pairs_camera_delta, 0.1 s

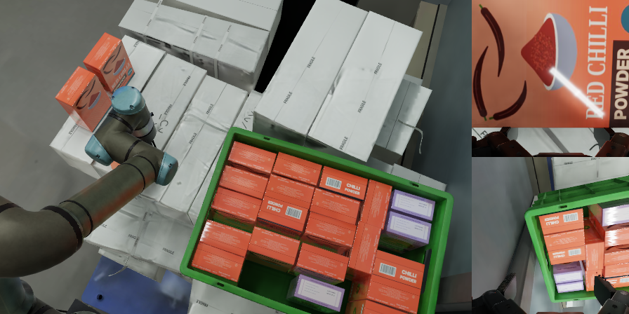R 365 346 768, 23 -7 97, -87 -47 17, 88. L -263 -28 1335, 0 35 94, -41 -86 32, 88. Camera 1271, 0 -36 -93

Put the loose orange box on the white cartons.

R: grip=+1 | L: position x=-29 y=+11 z=-4 rotation rx=-0.1 ry=-0.1 rz=+0.0 grip=-1
